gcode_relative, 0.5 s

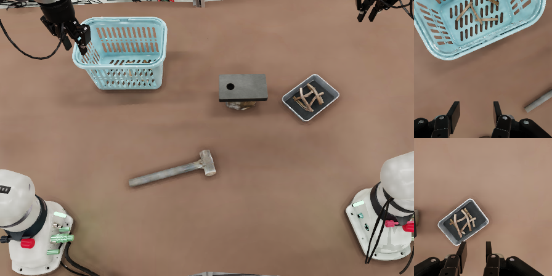R 499 -493 355, -5 2 -100, -1 -100 -2, 28. L 415 363 357, -7 1 -100, -42 -91 2, 50. Camera -245 9 1071, 45 -1 -89, -4 -100 -1

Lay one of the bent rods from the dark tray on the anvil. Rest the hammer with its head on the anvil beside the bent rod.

T1 G91 G1 X-11.8 Y13.9 Z-30.3 A-0.1 B-0.3 C2.5 S28.0
T2 G91 G1 X-30.3 Y-35.4 Z-28.6 A-0.3 B-0.6 C-7.0 S50.4
